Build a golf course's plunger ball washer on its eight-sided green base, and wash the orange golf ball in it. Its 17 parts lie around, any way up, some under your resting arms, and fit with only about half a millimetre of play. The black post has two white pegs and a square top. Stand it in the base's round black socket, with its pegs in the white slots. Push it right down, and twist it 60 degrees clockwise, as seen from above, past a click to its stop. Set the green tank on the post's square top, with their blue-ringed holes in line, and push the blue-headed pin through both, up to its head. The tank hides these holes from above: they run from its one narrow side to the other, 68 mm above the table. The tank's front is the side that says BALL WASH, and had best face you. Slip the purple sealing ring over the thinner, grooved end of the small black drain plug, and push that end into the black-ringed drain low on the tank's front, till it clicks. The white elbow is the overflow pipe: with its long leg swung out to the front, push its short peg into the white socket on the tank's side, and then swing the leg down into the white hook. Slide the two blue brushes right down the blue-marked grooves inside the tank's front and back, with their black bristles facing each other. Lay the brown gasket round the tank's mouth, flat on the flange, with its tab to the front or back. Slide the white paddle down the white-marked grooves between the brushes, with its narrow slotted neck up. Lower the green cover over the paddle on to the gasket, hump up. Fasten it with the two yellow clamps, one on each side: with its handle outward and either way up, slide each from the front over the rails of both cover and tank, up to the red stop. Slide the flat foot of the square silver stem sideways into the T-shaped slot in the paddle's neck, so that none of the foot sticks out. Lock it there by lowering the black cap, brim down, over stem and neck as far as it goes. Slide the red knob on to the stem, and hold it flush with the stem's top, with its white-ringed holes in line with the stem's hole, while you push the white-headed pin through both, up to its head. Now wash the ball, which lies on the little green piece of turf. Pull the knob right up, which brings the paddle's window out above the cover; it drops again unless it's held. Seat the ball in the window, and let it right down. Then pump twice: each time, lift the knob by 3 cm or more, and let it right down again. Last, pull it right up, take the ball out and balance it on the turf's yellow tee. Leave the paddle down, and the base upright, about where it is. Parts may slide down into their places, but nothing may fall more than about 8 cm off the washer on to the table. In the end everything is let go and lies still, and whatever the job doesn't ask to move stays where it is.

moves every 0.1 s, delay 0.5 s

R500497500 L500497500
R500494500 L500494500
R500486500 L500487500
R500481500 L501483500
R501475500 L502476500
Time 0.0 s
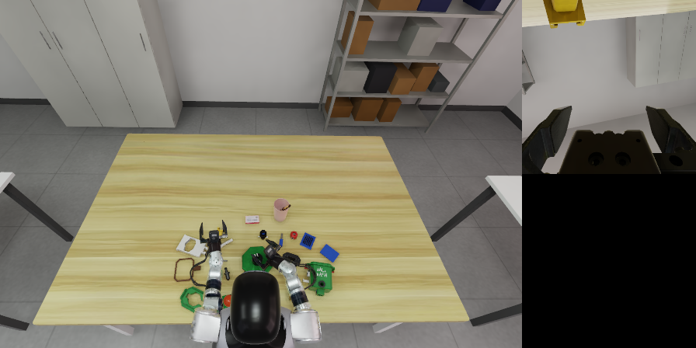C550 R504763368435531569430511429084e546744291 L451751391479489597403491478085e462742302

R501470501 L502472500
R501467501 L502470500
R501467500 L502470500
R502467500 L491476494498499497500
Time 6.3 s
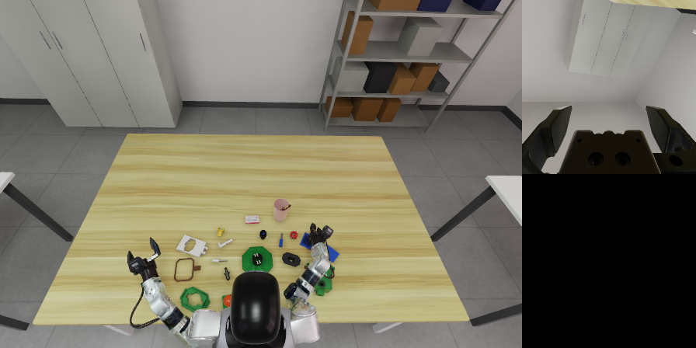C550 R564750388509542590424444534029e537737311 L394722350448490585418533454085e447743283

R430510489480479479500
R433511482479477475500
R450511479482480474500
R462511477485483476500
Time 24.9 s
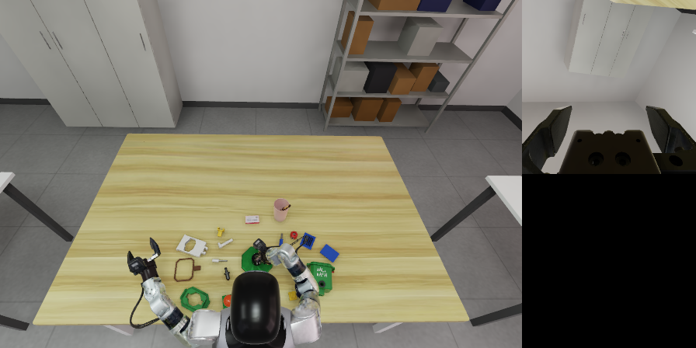C550 R505761357465586537429501430024e547730316 L394722350448490585418533454085e447743283

R562472493513522500500
R558474488513520496500
R561476482512519489500
R562477479511519484500e530472451
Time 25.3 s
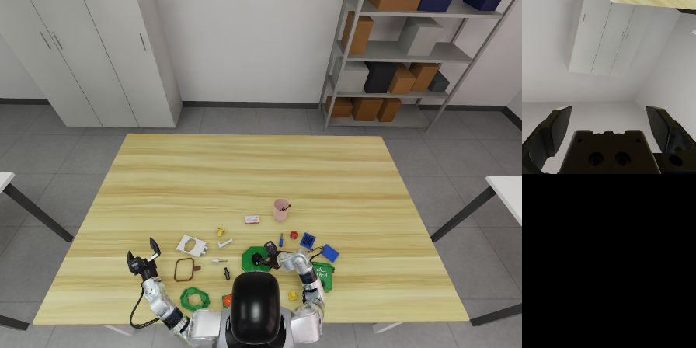C550 R513758353456579543419485443040e555733307 L394722350448490585418533454085e447743283

R560481472508518480500e527466449
R558483468506517479500
R547495465500517486500
R543507463495519491500
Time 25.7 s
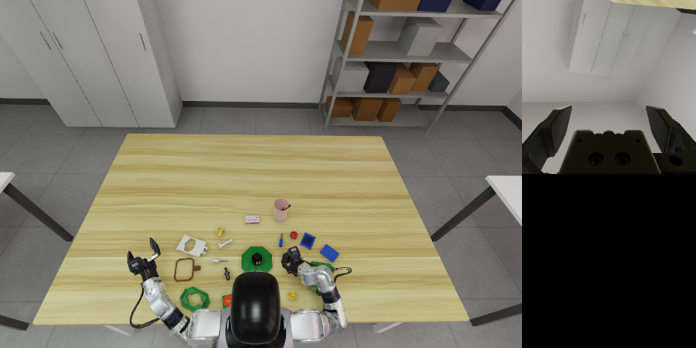C550 R535751349472573563406494465041e568731291 L394722350448490585418533454085e447743283

R531529465490519504500e484503460
R523545467489520514500e476510462
R516543476493515515500
R511535481495510511500
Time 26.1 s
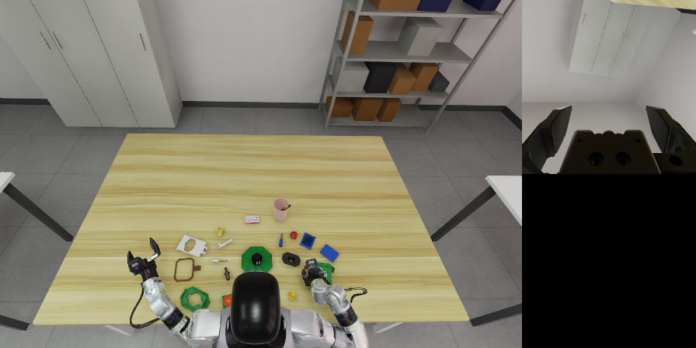C550 R556748337503572569403517486041e575723273 L394722350448490585418533454085e447743283

R507523486497505506500
R505518489498503504500
R504511492498502502500
R503506495
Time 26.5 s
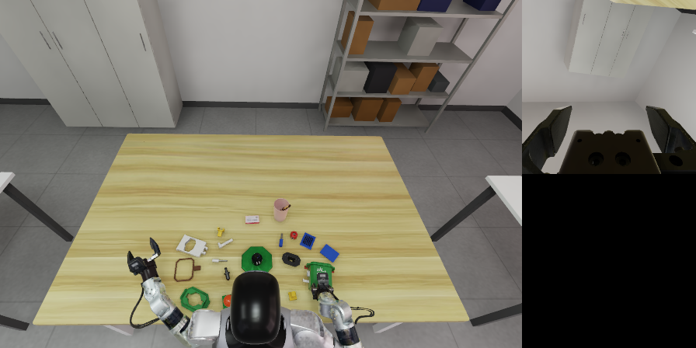C550 R564758325511580559401509506041e570724260 L394722350448490585418533454085e447743283

R502503496
R502503495
R502503495
R502503495
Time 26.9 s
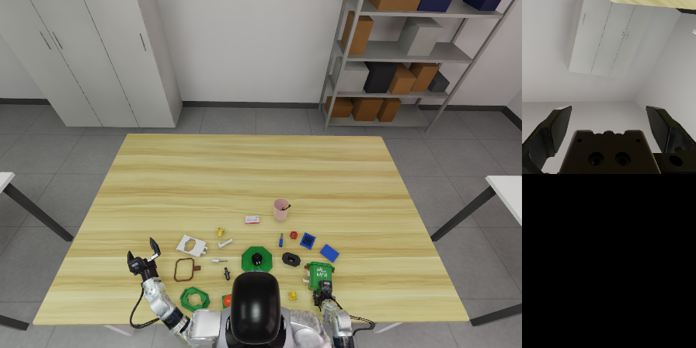C550 R566766321507582557401500512041e565725255 L394722350448490585418533454085e447743283

R502502496
R501501497
hold
hold
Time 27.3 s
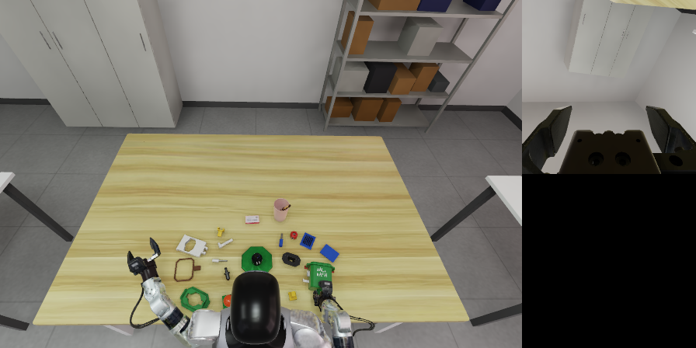C550 R566766321507582557401500512041e565725254 L394722350448490585418533454085e447743283

hold
hold
hold
hold
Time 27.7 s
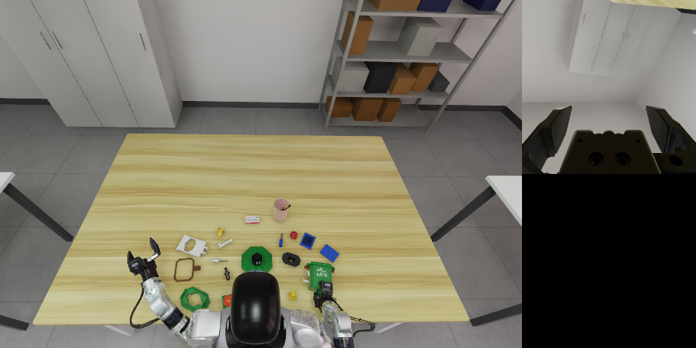C550 R567767320508583556401500513041e565725254 L394722350448490585418533454085e447743283

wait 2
R501505504
R501510507
R501510506
R501510504
R500509504
R501510505
R500508504
R500508505
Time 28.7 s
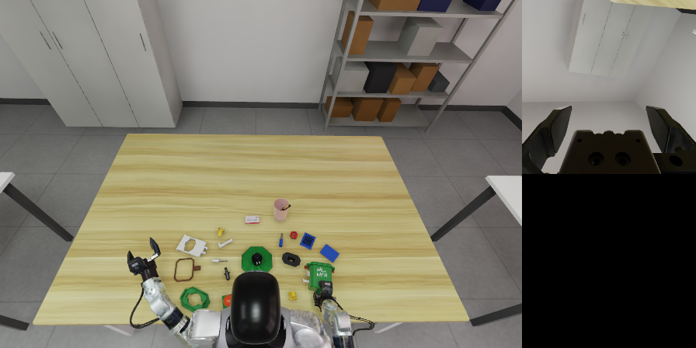C550 R567768321508583556401500513041e565726255 L394722350448490585418533454085e447743283

R500507505
R500508505
R500506503
R499504502501500500460
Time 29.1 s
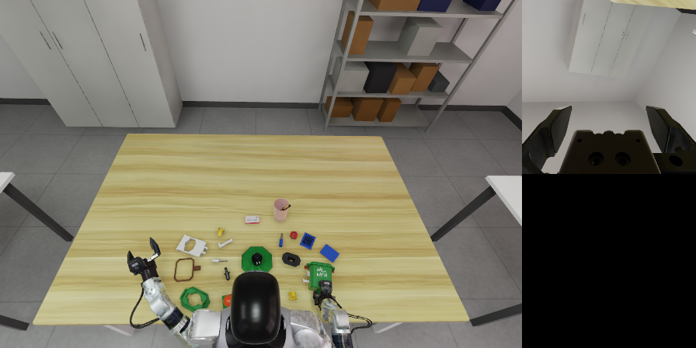C550 R567771323508583556401500513041e565727256 L394722350448490585418533454085e447743283

R499501501501500500460
R499501501501500500472
R499501501500500500471
R499501501500500500471
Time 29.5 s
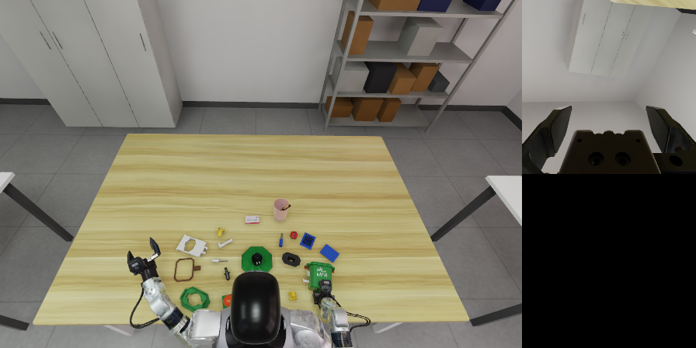C550 R568773324508583555401500513041e565728258 L394722350448490585418533454085e447743283

hold
hold
hold
hold
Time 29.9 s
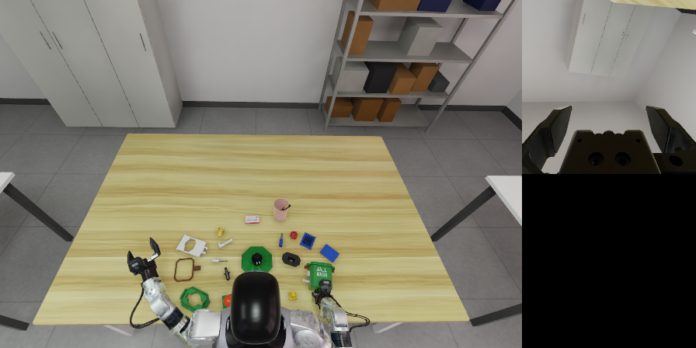C550 R567774324508583556401500513029e565728258 L394722350448490585418533454085e447743283

R499498499 L504503501500502499460
R499496499 L508506502499505498460
R499490500 L516510505499510496460
R500485501 L523513508499513494469
R500479502 L539518517500523491482
R501474505503500500490 L553521524501531488493
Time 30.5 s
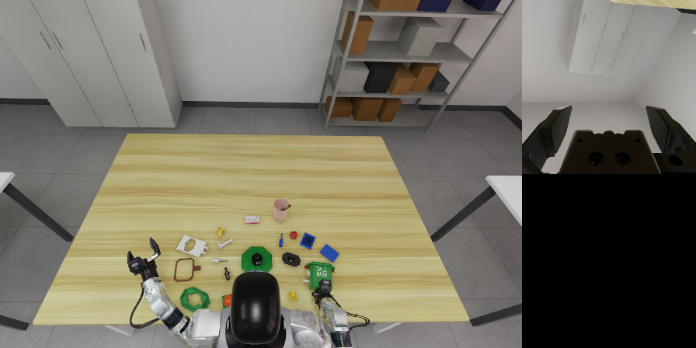C550 R567774324508582556401500513029e565728258 L394722350448490585418533454078e447743282

R501477508507499499490 L562519530502536486500
R501483510510498499490 L566514531502537485500
R499484518516495498490 L568506530503538485500
R499483526520492496490 L569501528504538486500
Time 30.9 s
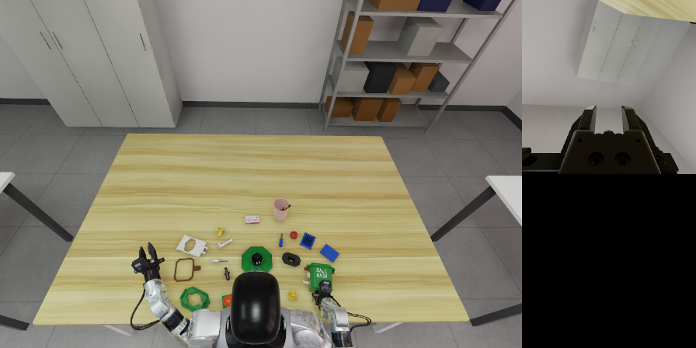C550 R567772323508584553401500514029e565728258 L399725352458493590415536463025e447743281

R491478535525486496490 L570497525503539487500
R487474539527482495490 L570495523503539488500
R483470540527479494490 L570492519501540489500
R480469539526478492490 L570491516500541491500
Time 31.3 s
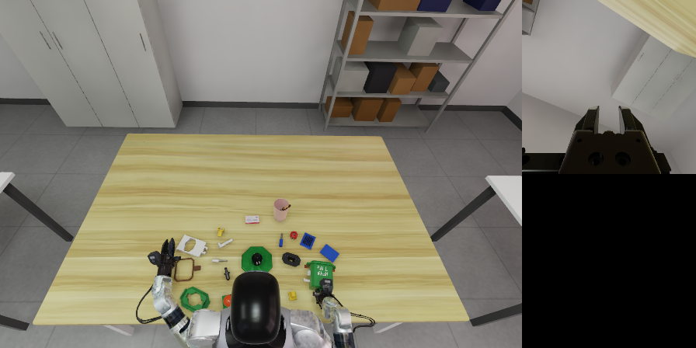C550 R567767323506582557401499512029e566727257 L420731361496495600413550499022e447743282

R476467538525478491490 L563490512497541496500
R475467536525478491490 L557491510495540501500
R473468533524477490490 L538496509494533511500
R472469531524478488490 L523499508494526517500
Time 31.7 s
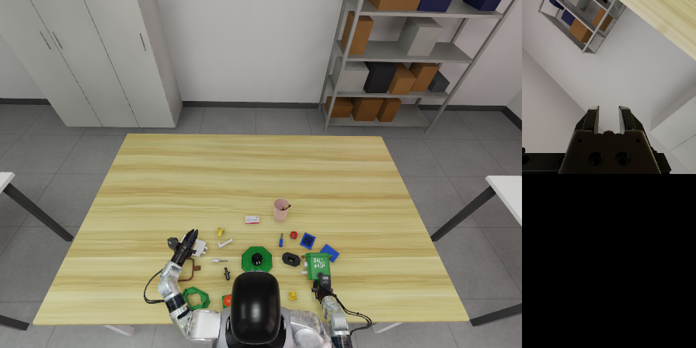C550 R564762333499566575400502497029e565726255 L443729370540488591430560539022e443740291

R471470529523478486490 L507503505499519526500
R469470528523479486490 L501506503504516531500
R468472526523479485490 L506513498510517533500
R467473524523480484490 L515517493513520532500
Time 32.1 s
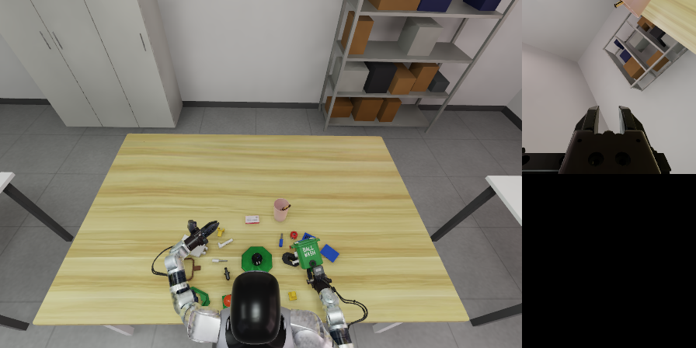C550 R557754345482545587405514473029e567727260 L465723375577487562457562566022e440731306

R466475522522481482490 L521517490513520525500
R465477521522482481490 L523513490512519519500
R462480520522483481490 L520507492510515512500
R461481519522483480490 L516502495508512508500e501494503
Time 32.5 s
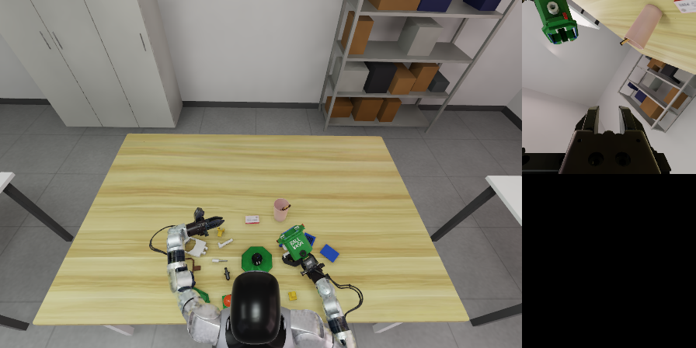C550 R547746356465528590417536457030e569729269 L468723377590513541458548577022e438717317

R459484518521484480490 L510497498505507503500e499492502
R458485516521485480490 L507494501503503500500
R456488513521486481490 L504493502
R456488511521487481490 L502492503
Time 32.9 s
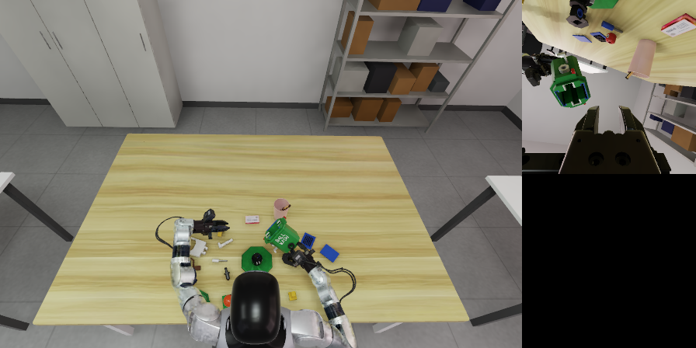C550 R536739364450517585439563452029e570731280 L474730373591535524466527590022e440714319

R463490508517489486490 L502491503502500498500
R472490505514492490490 L501492503
R481490504511495494490 L501493503
R484487504510496496490 L502495502
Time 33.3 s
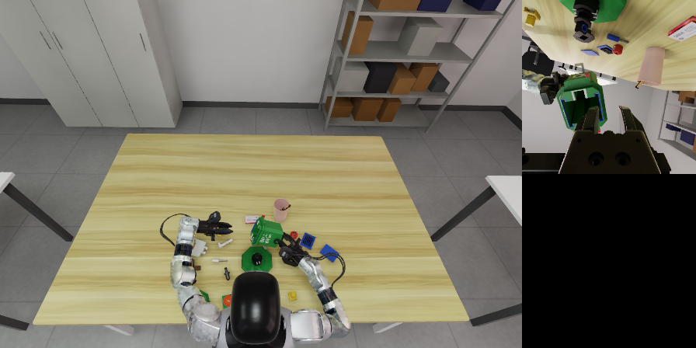C550 R522737370438513577466585459029e568732291 L476732372590540517472522594022e440713320

R490485504507497499490 L501497501e497495500
R494484503506498501490 L501498500e497495499
R497484503505499502490
R497484503505499502490
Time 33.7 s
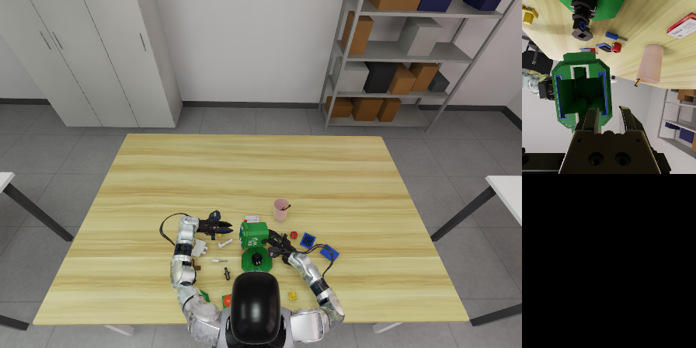C550 R511737372431514571488594469029e565732299 L476731372590540518472521594022e440713320

R497484503505499502490
R497484503505499503490
R498487502504500502490
R499491502503500502490
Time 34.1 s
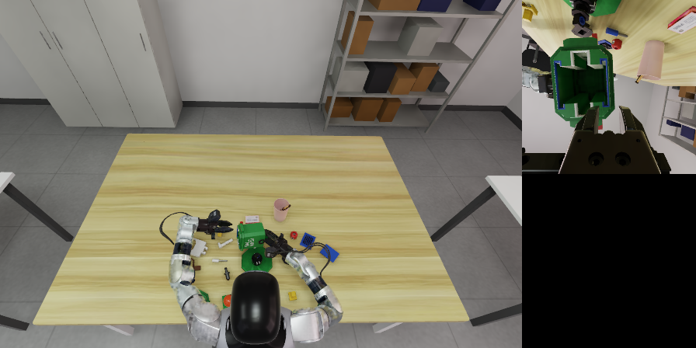C550 R508738372430515570492596472029e564732300 L477730372591538518473520594022e439711320

R500493501
R500496501
hold
hold
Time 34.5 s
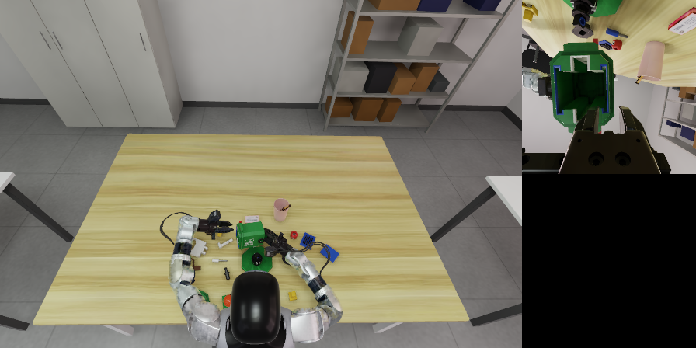C550 R507736373430513570492596474029e564731301 L477730372591539518473521594022e439711320

hold
hold
hold
hold
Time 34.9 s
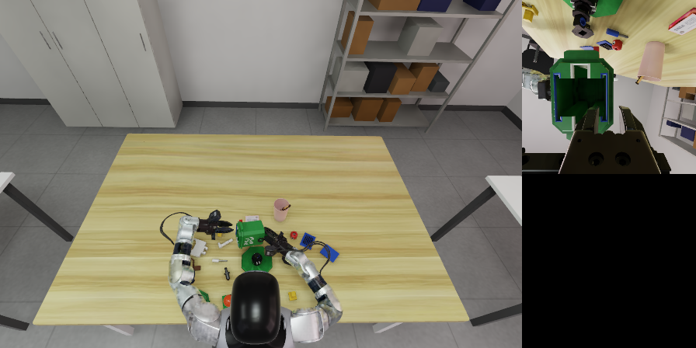C550 R507734373429511570491597476029e564731301 L477730372591539518473521594022e439711320

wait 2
L507503501501501500500
L513506503502501499500
L513506502
L512507501
L510508501500501499500
L512508500
L509508501
L507506501
L508507500
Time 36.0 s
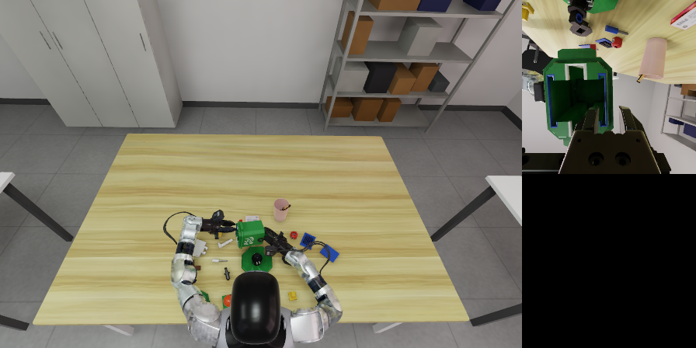C550 R507734373429511570491597476029e564731301 L480731373591537518473518595022e441712321

L508507500
L509507500
L506506500500501500479
L503506499499501500479
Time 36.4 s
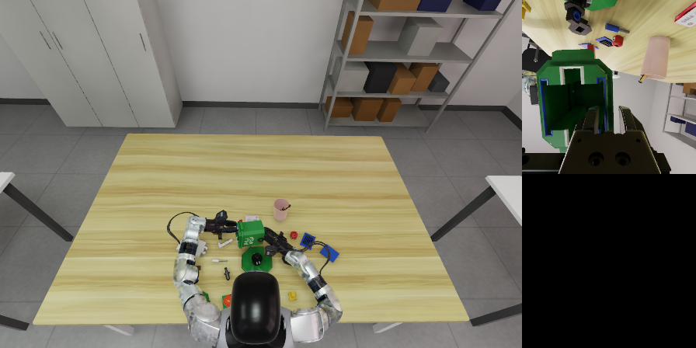C550 R507734373429510570491597476029e564731301 L484732374592536518475518595022e442713321

L501505499499501500491e499497500
L501503499500501501491e498497500
L500504499500500501491
L500504498
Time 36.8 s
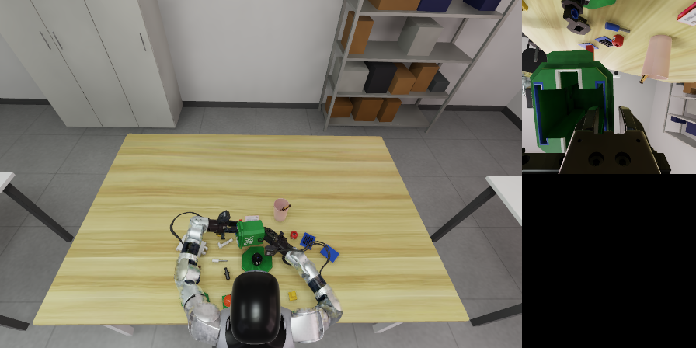C550 R507734373429510570491597476029e564731301 L486733374592536518474518595016e443714322

L501503498
L501502499
L501502499
L500502499
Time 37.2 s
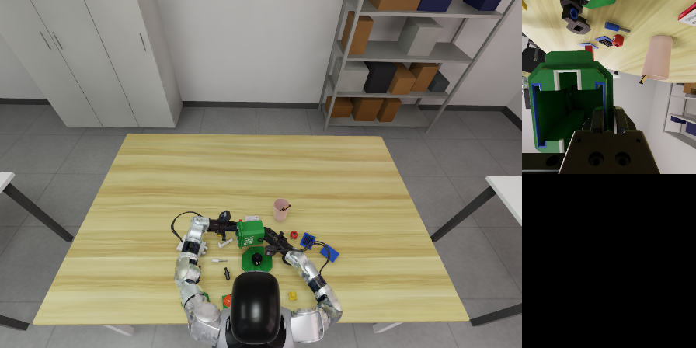C550 R507734373430510570491597476030e564731301 L486733375592535518475518595010e443713322

hold
hold
R500499500500500500514
R500499500500500500511
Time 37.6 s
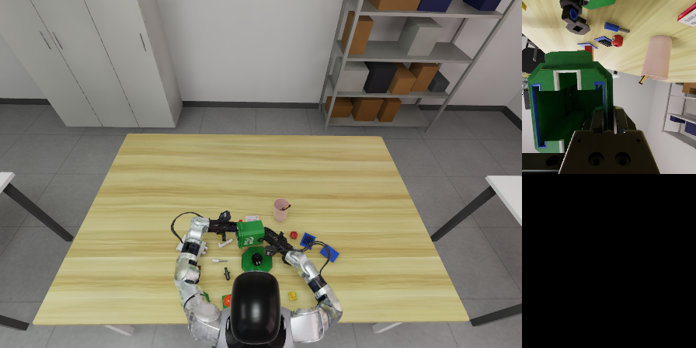C550 R507734373429511570491597476030e564731301 L486734375592536518474518595010e443714321

R500499500500500500508
hold
hold
hold
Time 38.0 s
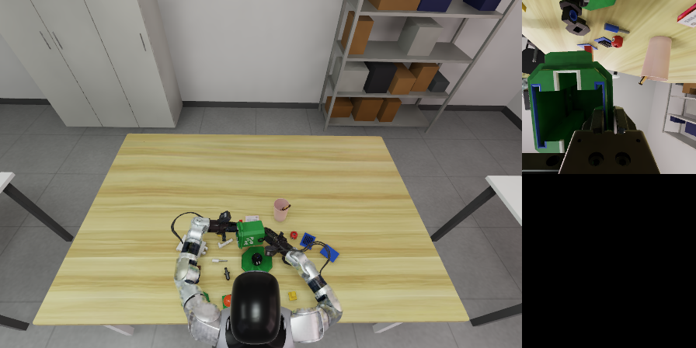C550 R507734373429511570491597476030e564731301 L486734374592536518474517595010e443714321

hold
hold
hold
hold
R502501498
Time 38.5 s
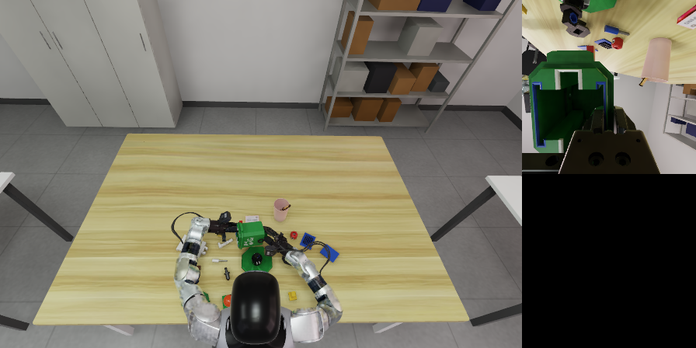C550 R507734373430510570491597476040e564731301 L486734374591537518474517595009e443714321

R504500496
R509500492
R513500490
R519499486 L499500502
R521499483 L499500502
R529498491496507505500
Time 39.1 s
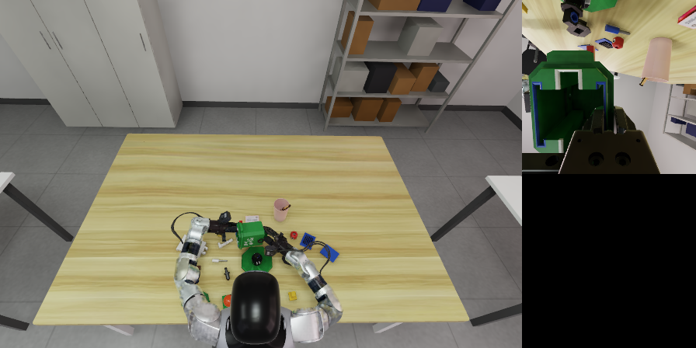C550 R507733372429510570491597476040e564731301 L486734374592536517475518595009e443714321

R534497502493513510500
R549499512488520517500 L502497499501503501492
R560499516486525520500 L505497498501505503492
R568499516485527523500 L510497497503509508492
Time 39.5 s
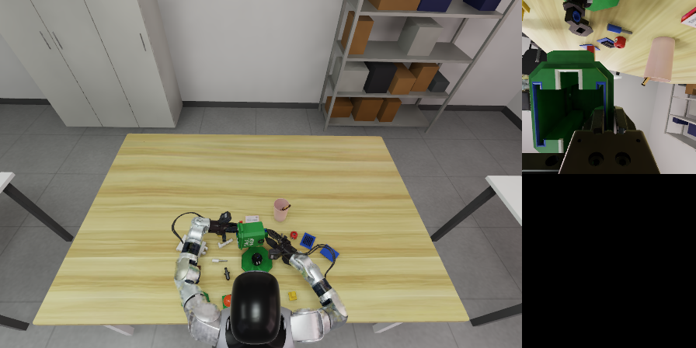C550 R512732368429510570491597477040e567730297 L487734374592536517475518595009e443714321

R570498516484528524500 L516497494504512511492
R567497515484526526500 L521496492506516516492
R564498514483525528500e497505496 L523495491507518519492
R555499513483521531500e495506502 L524493490508519522492
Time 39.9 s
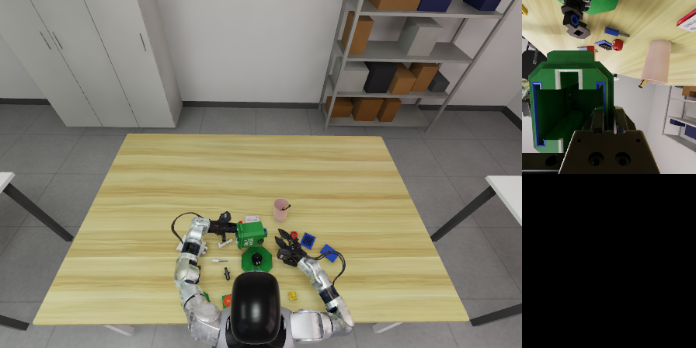C550 R524729369439505579473592473040e571729291 L486735374591538517474518595009e443713322

R550498513484519533500 L523494490508519523492
R539494512486514534500 L521495489509518523492
R532495511487511537500 L520496489510518523492e521473508
R527492508491507539500 L517497490511516524492e520473505
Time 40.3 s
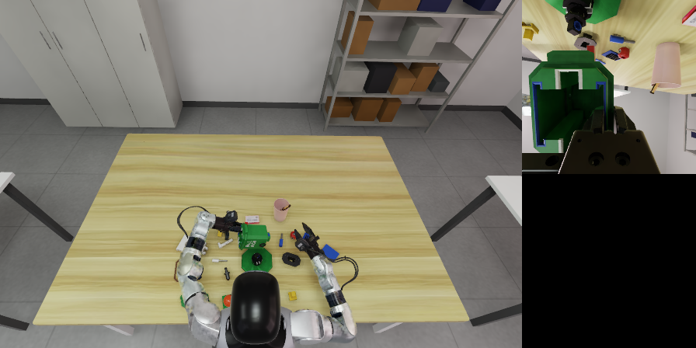C550 R546726375465504594438574474040e571729287 L491733373586550507486510599009e447709325

R525491505495505539500 L518498490510516523492
R531493499500505538500 L517501490510516523492
R536494494504507538500 L512502493511514524492
R536500491504507530500 L507503495513513525492
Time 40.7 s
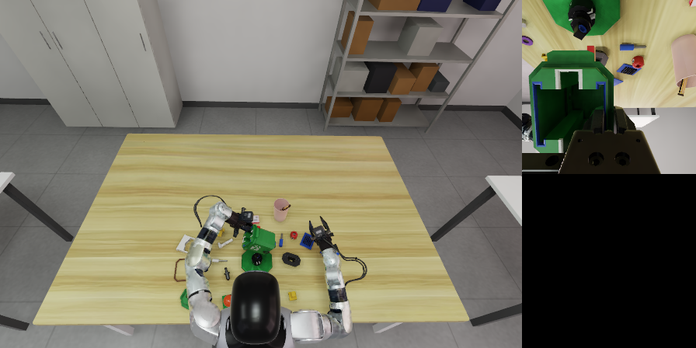C550 R561720380483506598410539482040e569730291 L499730369571571495508498600009e454702329

R531503491504507522500 L506504496513513525492
R522507492502505513500 L503507498513513525492
R515509494500503509500 L501508499513513525492e523484496
R508509496499501504500 L497509502513513525492e522485495
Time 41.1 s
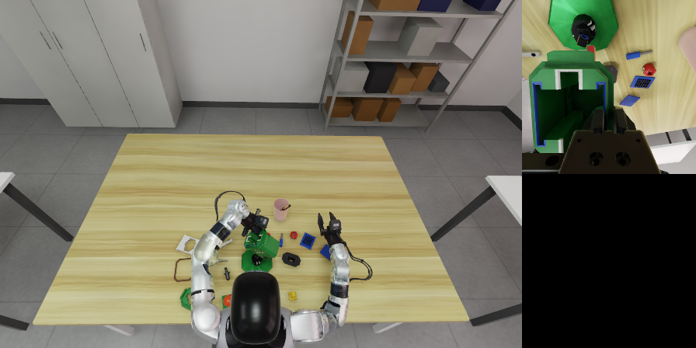C550 R570714382489499599401493489040e567732296 L506729366548588493530491595009e462694330

R503509499 L495511503512513524492
R499510500497499500500 L494512503510511522492
R498510500497499499500 L493508507510509519492
R497509500497499499500 L493504508509507514492
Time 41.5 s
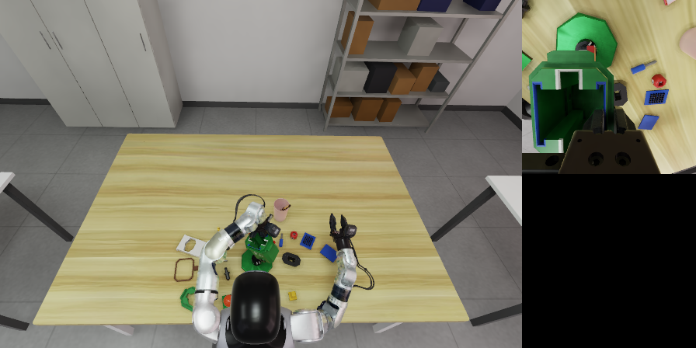C550 R580712379499490599405468496040e564734295 L509731363520598500550490586009e470690330

R497509500497499499500 L494502508507504511492
R497507501497498499500 L494498507506501506492e507493496
R497505501 L497497506504500503492e505493497
R499504500 L497497505
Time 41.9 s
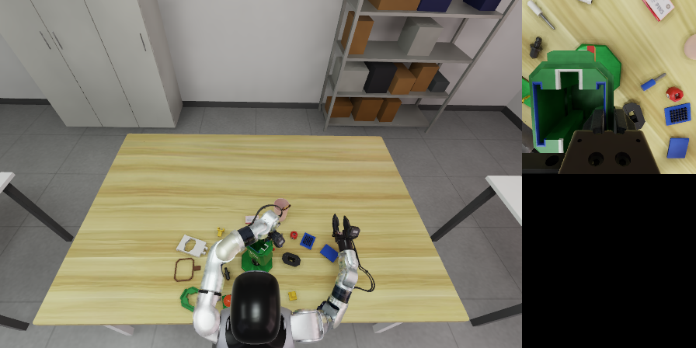C550 R582712378501489599406465497040e564734295 L509735362495599510566496575009e477687329

R500503500 L498499504
L498497505
L499498504
L499498503
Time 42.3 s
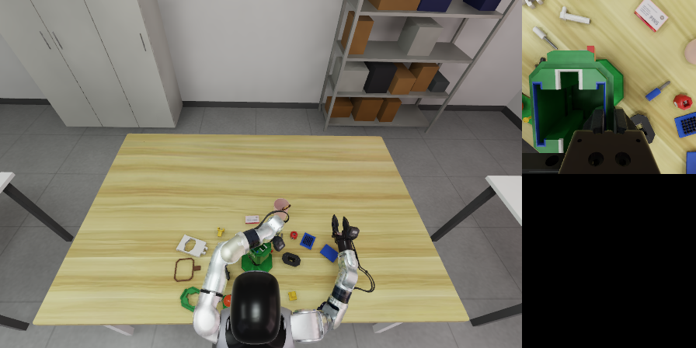C550 R582714378500491600406466497040e564734295 L508736363485597517572499570009e480687328

L499498502
hold
hold
hold
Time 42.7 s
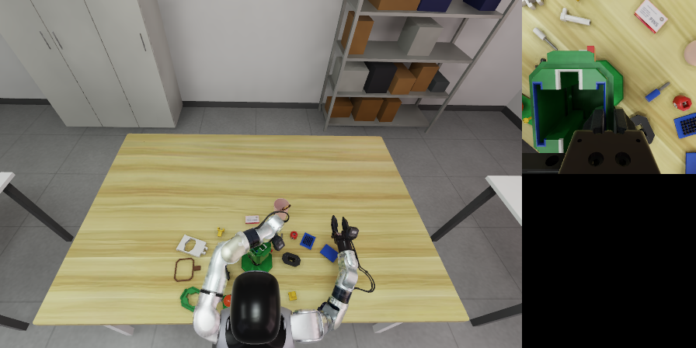C550 R582715378499492600406466496040e564734294 L507736364485597517571499570009e480686328

hold
hold
hold
hold
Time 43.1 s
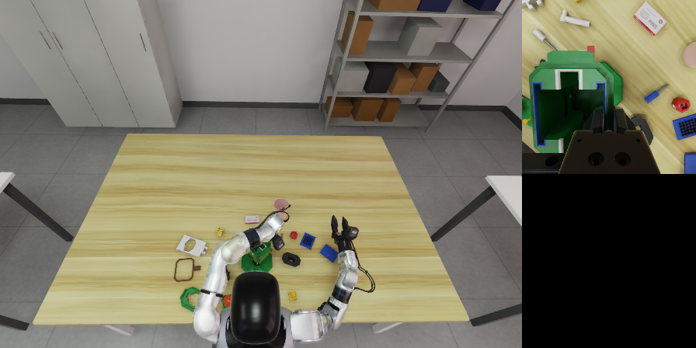C550 R582715378499492600406466496040e564734294 L507736364484597518571499570009e480685327

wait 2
L501500499501499500492
L502500498502498500492
L502502498
L501505499
L501504499
L501504499e503498499
L501505499
L501506497
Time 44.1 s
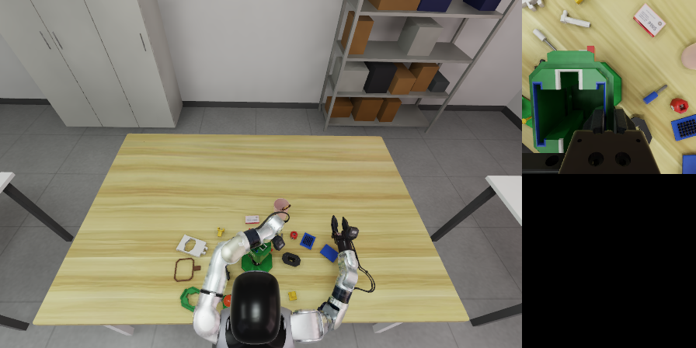C550 R582715378499492600406466496040e564734294 L507736364484597519570498571009e480685327

L501506498
L501506498
L501506498
L501507498
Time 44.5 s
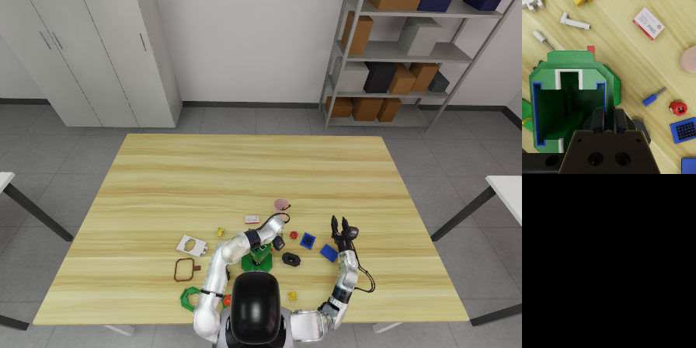C550 R582715378499492600406466496040e564734294 L507736364483596520569497572009e480685327

L501510497
L501512498e505500499
L501512498e505500498
L501514498
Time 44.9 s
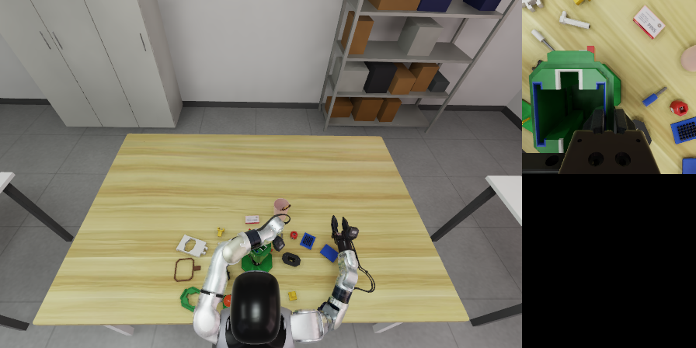C550 R582715378499492600406466496040e564734294 L507737364483596521570497572009e481685327

L500500500500500500492
L500500500
hold
L499503498
